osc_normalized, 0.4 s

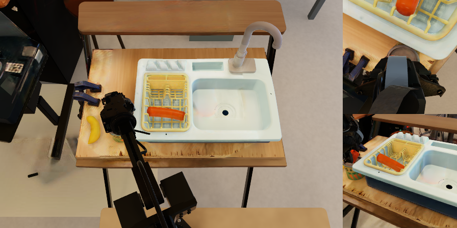R 297 149 54, 18 14 -97, -88 -41 -23, 40. Camera -5 -2 723, 44 1 -90, 3 -100 0

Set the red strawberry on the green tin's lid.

[0.001, -0.003, -0.003, 0.000, 0.000, 0.000, 1.00]
